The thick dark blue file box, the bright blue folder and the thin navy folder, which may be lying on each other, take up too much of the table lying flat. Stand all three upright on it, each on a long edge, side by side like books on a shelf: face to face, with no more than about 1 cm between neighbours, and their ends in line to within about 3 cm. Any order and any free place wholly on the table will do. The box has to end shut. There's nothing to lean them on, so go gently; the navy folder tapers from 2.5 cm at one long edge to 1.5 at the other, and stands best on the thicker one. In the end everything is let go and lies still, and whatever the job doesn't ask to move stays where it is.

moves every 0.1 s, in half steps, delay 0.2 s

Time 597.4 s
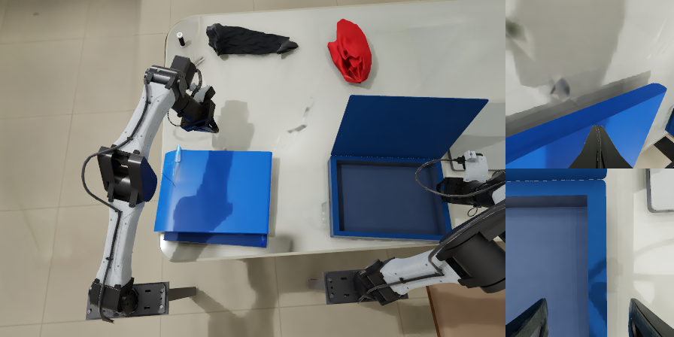C571 R639720313498591540600504496056 L475716352552585490585448502000

R507522510 L510578495492498500500
R505526510 L510576495490498499500
R503530511 L510576490489498500500
R503536514 L511580480486498500500
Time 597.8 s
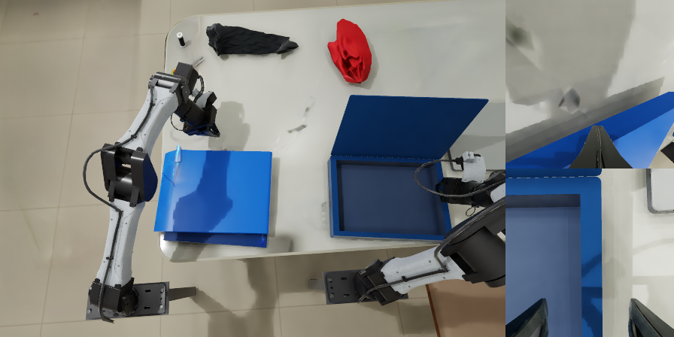C571 R641723314499591541600503496056 L475723352552585489585448503000

R500542514 L509584467483498501500
R500542514501500499500 L507568449479498499500
R502540513 L508548436476498499500
R502540510 L508522430469498501500
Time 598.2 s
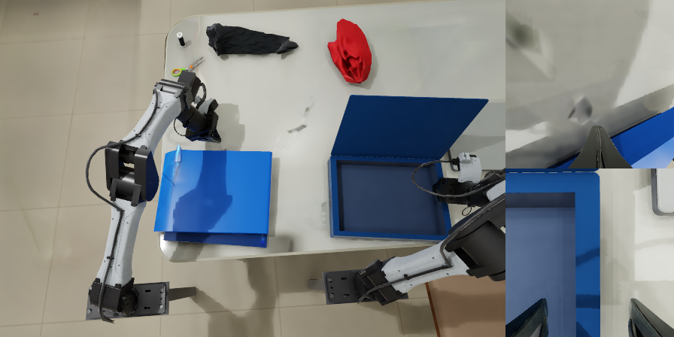C571 R641729315498591541600503497056 L475733349551584483586449506000

R500540511 L509496435466498498500
R499528510 L510482430466498498500
R499516507 L509484415462498500500
R500506506 L505490404467498500500
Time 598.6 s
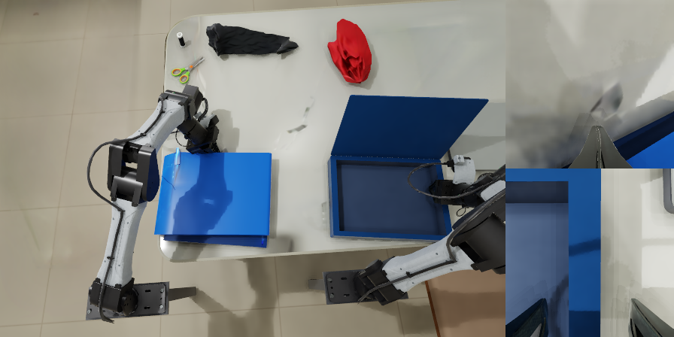C571 R641734316498591541600503498056 L475737341551582473586450512000

R499502504 L505486398475498501500
R496504502 L507480405486498500500
R496504502 L510478419
R496504502 L512482449
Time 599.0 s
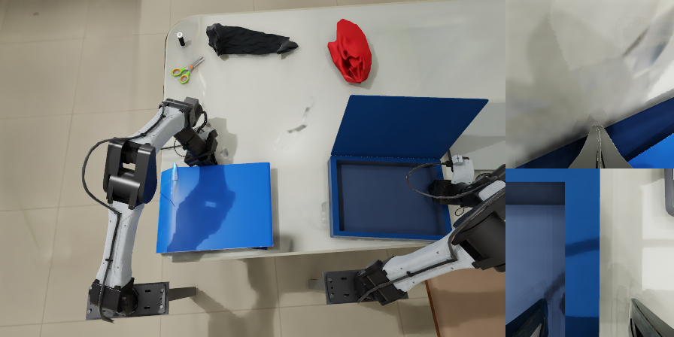C571 R642735317499591542600502497056 L474738327550578463586453518000

L511486453
L510490454
L505492445493498499500
L505490450490498502500
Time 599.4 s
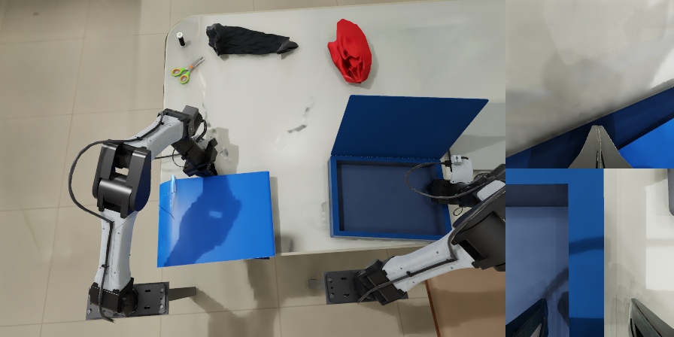C571 R641735317499591542600502497056 L474736321551578465586451517000

L507492454490498502500
L506492456490498502500
L506492453490498502500
L505492450487498502500
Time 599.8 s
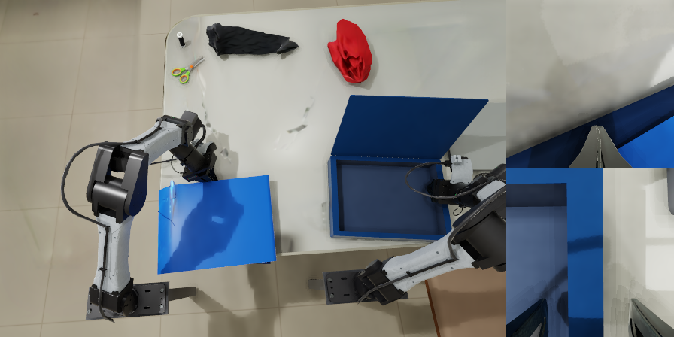C571 R641735317500591542600502496056 L474736317552579466586451516000

L505492450487498502500
L504492452487498502500
L504492452487498502500
L504492457487498502500
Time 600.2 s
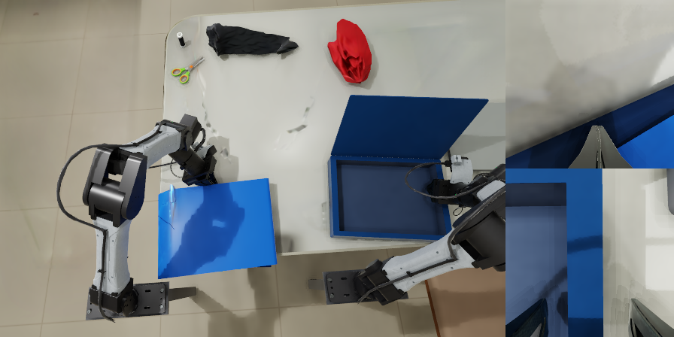C571 R641735317500591542600502496056 L474736314552579466586451516000

L504492463487498502500
L503494467487498502500
L503492467487500502500
L503492467487500502500
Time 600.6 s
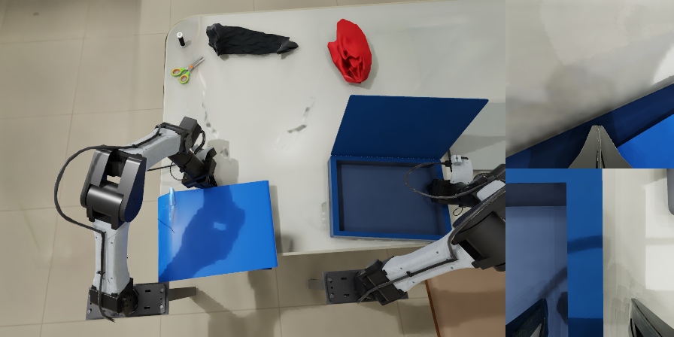C571 R641735317500591542600502496056 L474736313552579466586451516000

L503494470487500502500
L502494474489498500500
L499494483492498500500
L498496490
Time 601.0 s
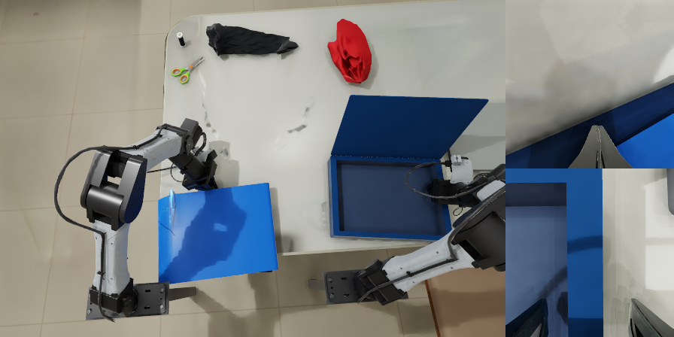C571 R641735317500591542600502496056 L475736310551578464586452518000

L497496497
hold
hold
hold
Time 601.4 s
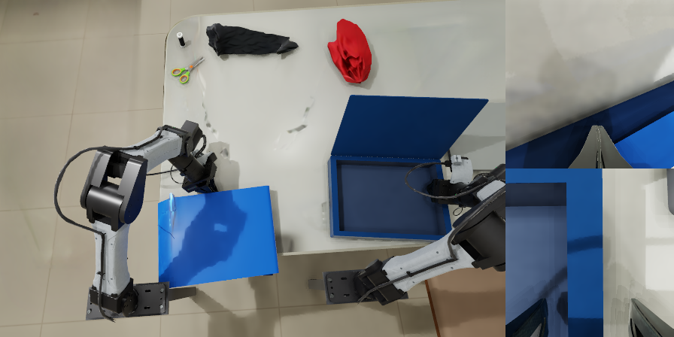C571 R641735317500591542600502496056 L475735309551577462586452520000

hold
R500500500500498500460 L479478513506500503500
R500500500500498500460 L460458523510500507500
R500500500499498501464 L447446530514500508500
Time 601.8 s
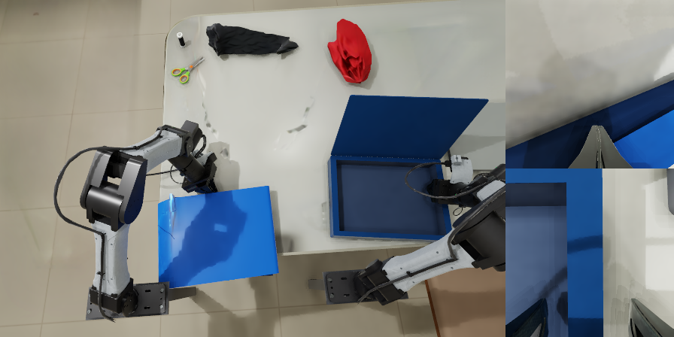C571 R641735317500591542600502496037 L475735309551577462586453520000

R500500500500500500483 L430444525517500511500
R500500500499500501484 L420452521523502511500
R500500500499500501484 L416460514524502512500
L414470499523504513500
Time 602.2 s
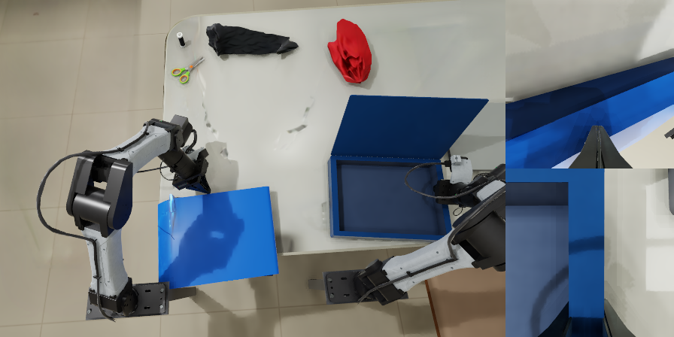C571 R641735317500591542600502497017 L467724309551579465586454521000

L412478492525504515500
L413484487525506515500
L413488484526504516500
L413492482526506516500
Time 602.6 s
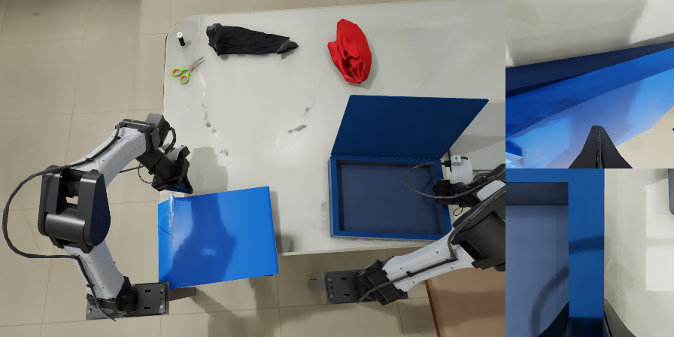C571 R641735317500591542600502497017 L456717304548583471588456519000

L414496480526506516500
R500496500 L416504476527506515500
R500492500 L418510470526506516500
R500490500 L423514469527506518500
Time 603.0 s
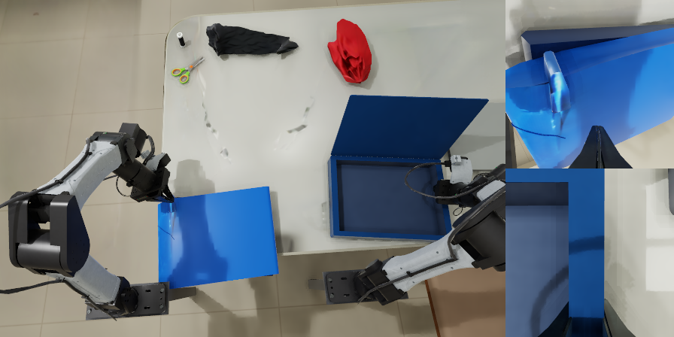C571 R641735317500591541600502497017 L444713296545586477589458517000

R500482500 L427524473530506517500
R501476501 L430534473530506517500
R501470501 L433540472530506517500
R501460501500502503490 L443554476532506519500
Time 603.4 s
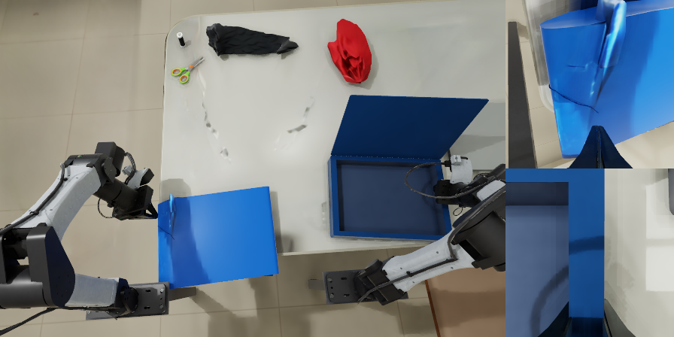C571 R641735317500591541600502497017 L436714284542589482591461516000

R501450501 L453564480533506520500
R501442501 L457568484532506519500
R500424503 L465568503530506520500
R500406508507500504490 L471566519530504520500
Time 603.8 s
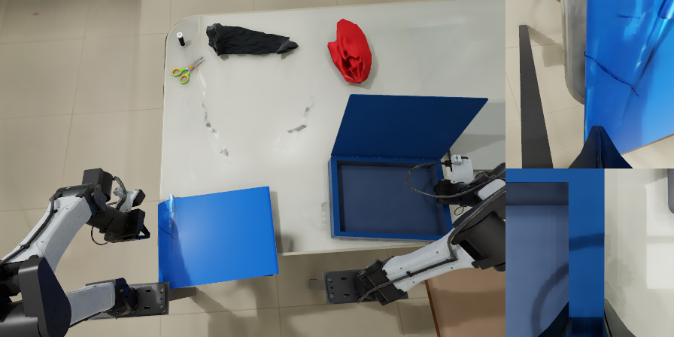C571 R642734316500592538600502497017 L431721272539591487592463513000

R502390516511500505490 L483564533532504519500
R502382521516500507490 L490564540532502519500
R498386520516502507490 L507544551529502516500
R489392515516502509490 L520526557525498515500
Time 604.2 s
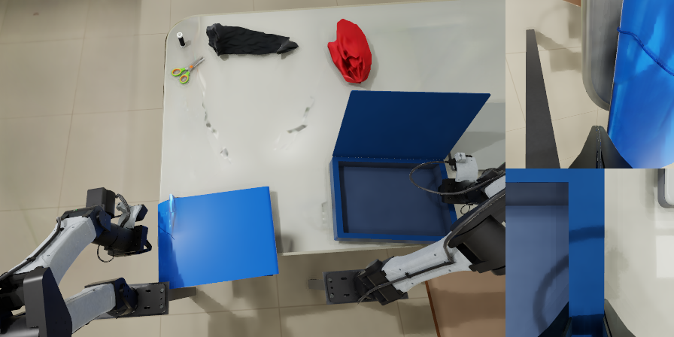C571 R643727315500594535600501498017 L432730267535593492593466509000

R485400513515502511490 L529512563523496513500
R486402512515502511490 L534508557520492511500
R488416516516502509490 L541506555519490506500
R488428516517502508490 L546506554517490505500
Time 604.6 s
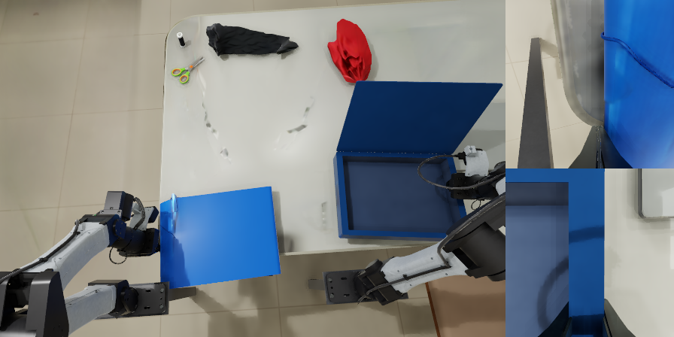C571 R643719315499594535600502498017 L438733268531595493595470504000

R488438516517502508490 L550504555519490504500
R489440517517502508490 L553504555518490501500
R491440519519502506490 L537504557518488501500
R494440521519502506490 L536502558517488499500
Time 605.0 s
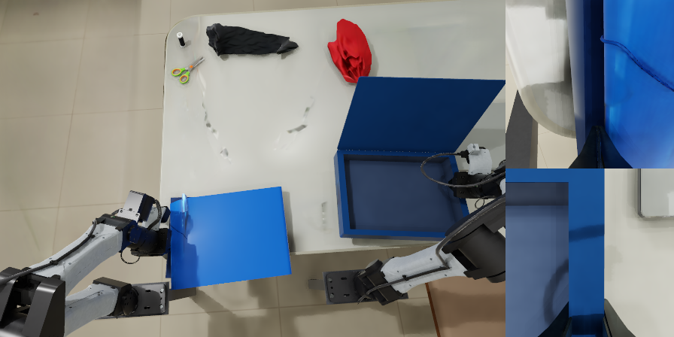C571 R642718315498594534600503498017 L445733268528596493596472504000

R494444521520502505490 L539502561518490498500
R492460520516502507490 L543500562520494499500
R488482513512502508490 L536498564521494498500
R489498509507500510490 L533496564523494496500
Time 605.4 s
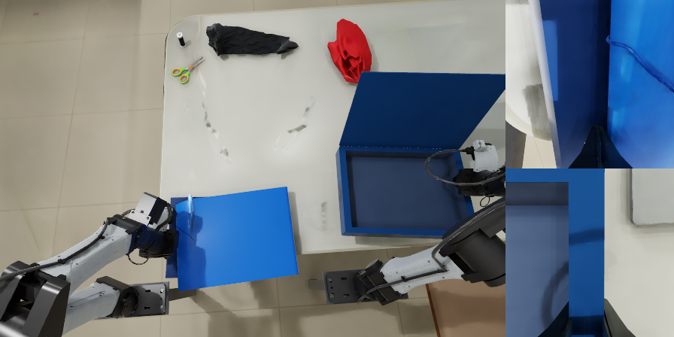C571 R643711316500592539600501498017 L449734267527596492596473507000

R492504506504500507490 L530496564523494496500
R497506503 L535498563523496496500
R499506501 L536496564521496495500
R500506500 L536496564521496495500
